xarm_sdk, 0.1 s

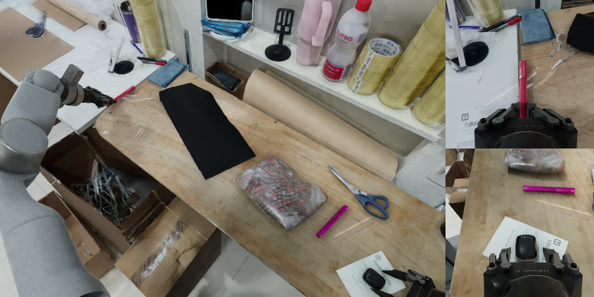R 293 -332 27, 29 54 -79, 88 -47 0, 58. L 679 645 20, 63 -15 -76, -39 -91 -14, 13. Camera 69 28 820, 53 15 -83, 28 -96 0
right.set_servo_cartesian([292.8, -331.6, 26.7, -179.9, -37.9, 61.7])
right.set_gripper_position(485)
left.set_servo_cartesian([678.7, 644.9, 20.3, -169.6, -39.1, -29.7])
left.set_gripper_position(108)

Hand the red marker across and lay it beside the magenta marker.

right.set_servo_cartesian([294.2, -327.7, 52.9, -180.0, -38.0, 62.0])
right.set_gripper_position(488)
left.set_servo_cartesian([675.4, 629.8, 47.3, -169.3, -39.5, -30.5])
left.set_gripper_position(0)
